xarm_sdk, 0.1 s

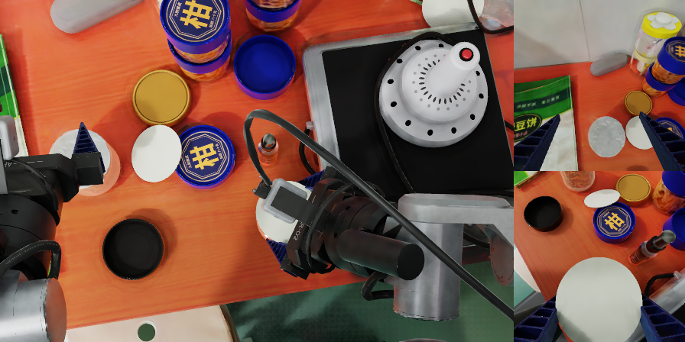R 283 -57 101, 37 46 -81, 77 -64 -1, 82. L 442 216 227, 80 -12 -58, -17 -99 -2, 103. Camera 194 5 1026, 17 -4 -99, -25 -97 0
right.set_servo_cartesian([283.4, -56.9, 101.2, -179.4, -36.2, 49.9])
right.set_gripper_position(678)
left.set_servo_cartesian([442.4, 216.0, 226.9, -178.3, -54.3, -11.0])
left.set_gripper_position(850)

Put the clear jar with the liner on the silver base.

right.set_servo_cartesian([300.4, -87.3, 139.3, -179.7, -36.7, 45.2])
right.set_gripper_position(341)
